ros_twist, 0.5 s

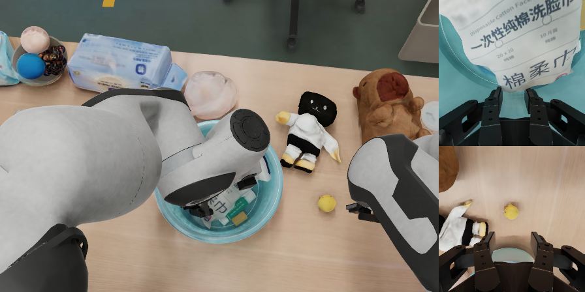R 343 -186 151, -6 29 -95, -100 -6 5, 48. L 301 126 46, -18 32 -93, -88 -48 0, 30. Camera 142 27 1020, 27 5 -96, 18 -98 0

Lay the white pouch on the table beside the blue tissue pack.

right_twist: {linear: {x: -0.001, y: 0.004, z: 0.000}, angular: {x: -0.06, y: -0.04, z: 0.10}}
right_gripper: {position: 0.048}
left_twist: {linear: {x: 0.001, y: 0.000, z: 0.121}, angular: {x: 0.01, y: -0.02, z: -0.09}}
left_gripper: {position: 0.000}
